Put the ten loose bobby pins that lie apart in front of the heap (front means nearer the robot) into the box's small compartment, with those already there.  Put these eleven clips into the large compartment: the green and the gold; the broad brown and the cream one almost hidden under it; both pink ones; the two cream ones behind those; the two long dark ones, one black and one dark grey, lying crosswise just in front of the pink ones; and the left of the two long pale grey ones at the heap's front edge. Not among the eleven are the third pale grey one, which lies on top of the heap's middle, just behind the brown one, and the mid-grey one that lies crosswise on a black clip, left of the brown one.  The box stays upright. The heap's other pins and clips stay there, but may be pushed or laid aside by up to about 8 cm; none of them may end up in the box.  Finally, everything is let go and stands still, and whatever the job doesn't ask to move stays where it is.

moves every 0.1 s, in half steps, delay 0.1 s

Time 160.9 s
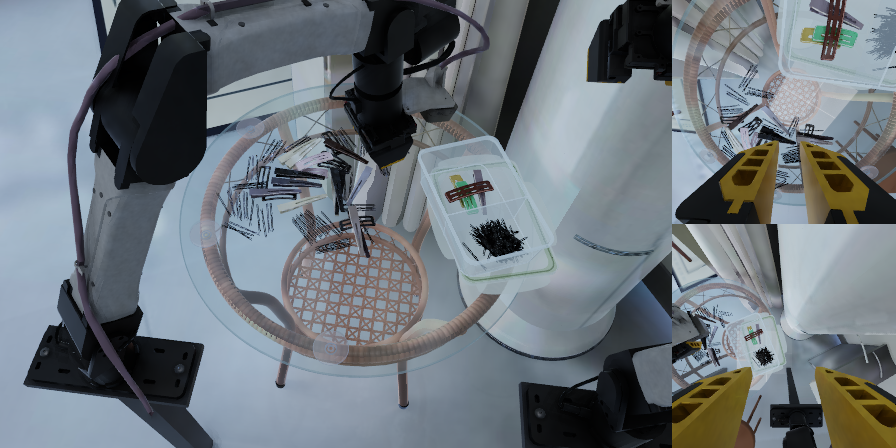C557 R577600362507589545599497490060 L514648377509599508540504408020

L432490492497506500500
L425500488496506501500
L410508489495504504500
L434498494
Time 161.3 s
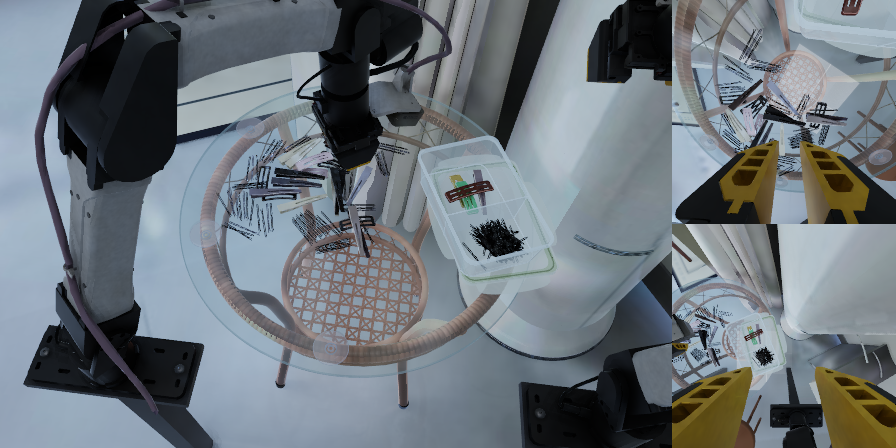C557 R577600362507589545599497490060 L502650377505600505540503408020

L450512492498504501500
L460524492497506502500
L457534492496504505500
L464526494
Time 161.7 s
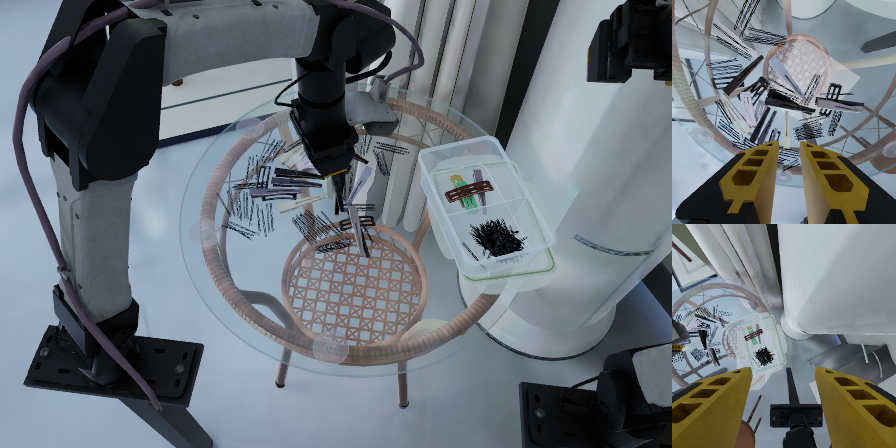C557 R577600362507589545599497490060 L495654376502600503539502408020

L472524493497502502500
L480522493
L481522494497502502500
L480526493
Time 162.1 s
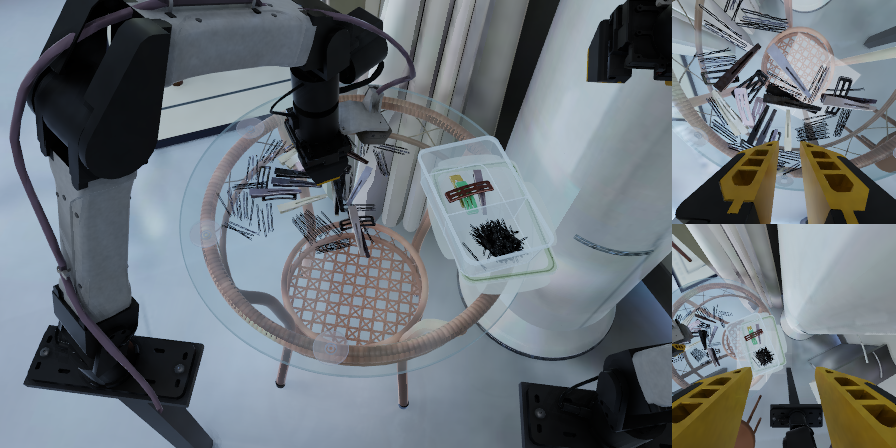C557 R577600362507589545599497490060 L494657376501600502539501408020

L480528493495502504500
L480530493494502505500
L480532493494502505500
L480534493494502505500
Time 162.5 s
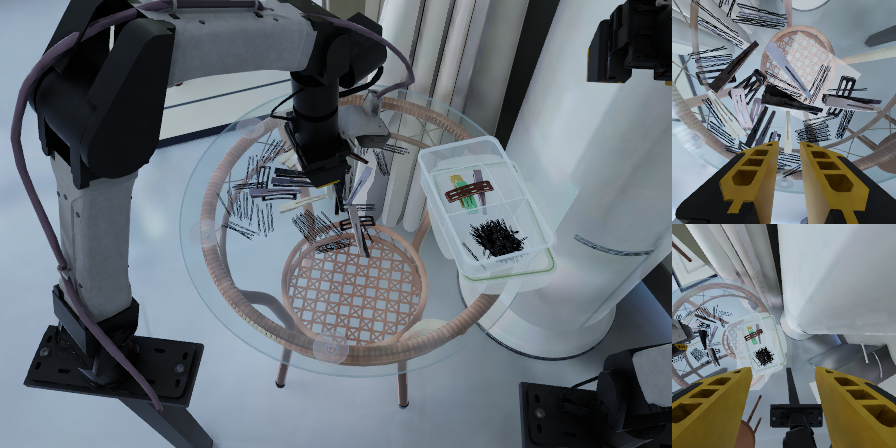C557 R577600362507589545599497490060 L493659376501600502538501408020

L480528493494500505500
L480522493495500504500
L481518491
L481516491
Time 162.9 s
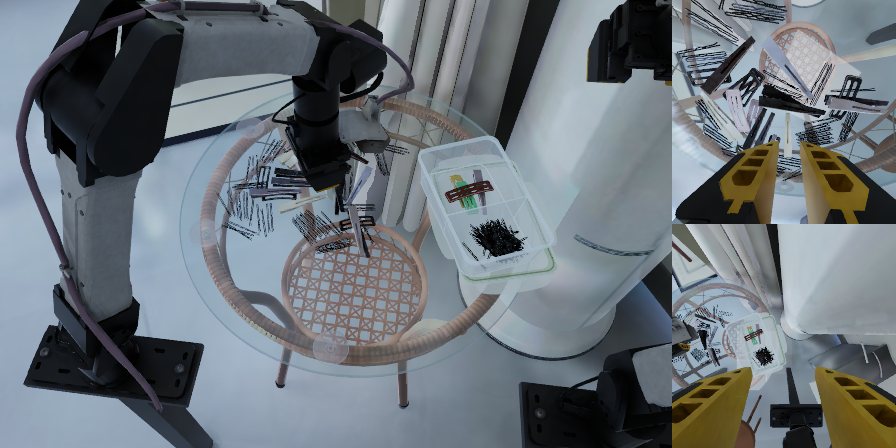C557 R577600362507589545599497490060 L493661376500600501538501408020

L481514491
L482512493
L482512493
L485508496
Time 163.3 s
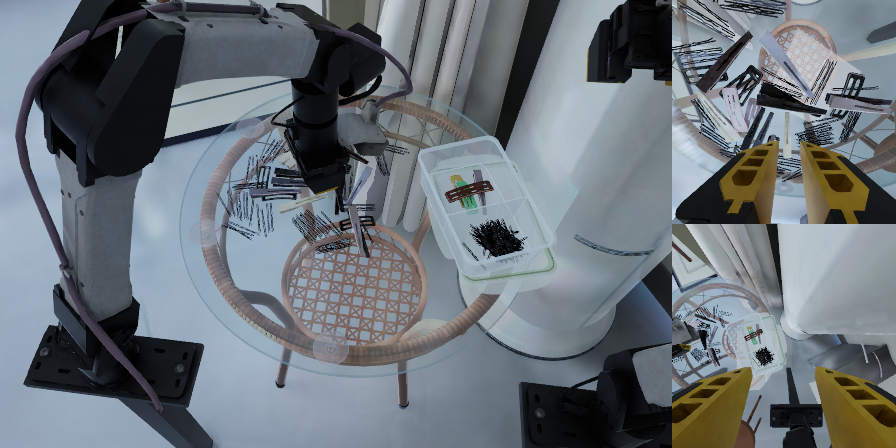C557 R577600362507589545599497490060 L493662376500600500538500408020

L488506497
L488506497
L489506495
L489506495
L489506495
L489506495
L489506495
L490502497
